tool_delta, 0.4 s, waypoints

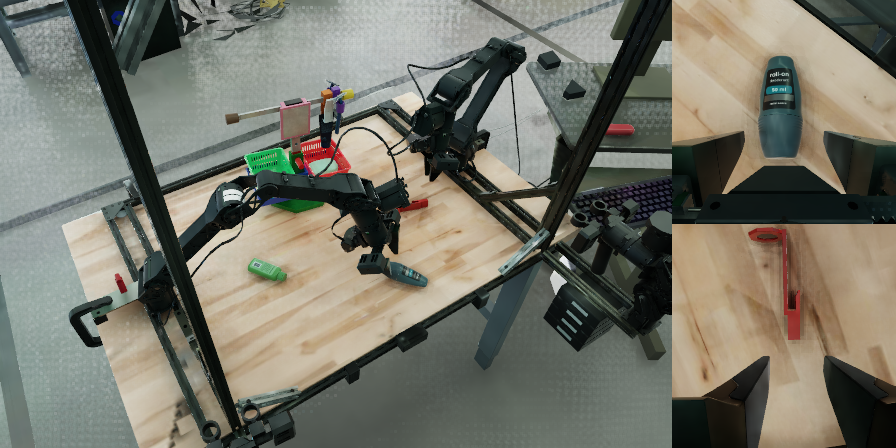R 256 935 1028, -11 96 -27, -19 24 95, 30. L 134 973 760, 43 89 -14, -31 -1 -95, 68. Camera 1036, 0 74 67, 100 0 0

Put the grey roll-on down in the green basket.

R500500500500500499501 L501499533501500499496
